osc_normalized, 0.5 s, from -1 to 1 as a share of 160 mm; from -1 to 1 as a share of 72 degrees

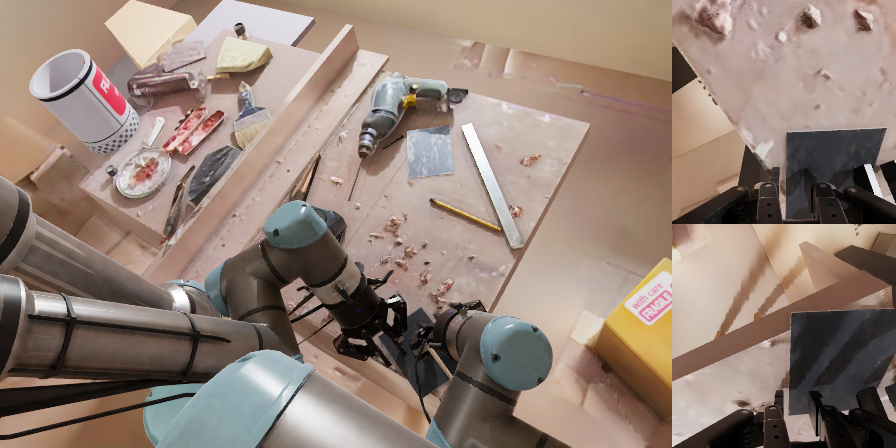R 318 54 19, 18 55 -82, -90 42 9, 26. L 243 89 19, -11 -42 -90, 90 -43 9, 26. Camera 87 -178 858, 32 48 -82, 54 -80 -26

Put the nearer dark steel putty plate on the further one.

[-0.005, 0.001, -0.011, 0.000, 0.000, 0.000, 0.42, 0.004, -0.002, -0.006, 0.000, 0.000, 0.000, 0.38]
